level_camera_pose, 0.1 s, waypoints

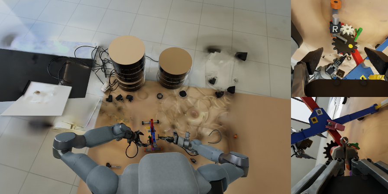R 108 1390 240, -92 29 26, 36 89 29, 7. L -13 1354 213, 61 79 -8, -21 26 94, 86. Camera 1517, 0 92 40, 100 0 0
R527848310408529526536589529007 L497838303561579492479526594086

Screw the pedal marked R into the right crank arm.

R527848310408529526536588530000 L500839305552585493489515598087
